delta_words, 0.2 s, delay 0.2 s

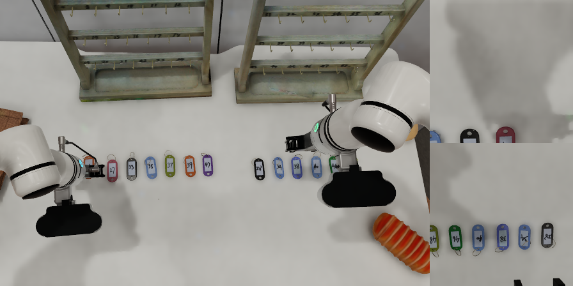R 194 699 265, -2 97 24, -100 0 -5, 36. L -226 824 248, -2 96 28, -100 0 -8, 21. Camera 866, 4 93 36, 100 -4 0

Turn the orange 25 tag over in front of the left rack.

R right 0 tipaway 0 open 1 L down 22 tipaway 0 close 5
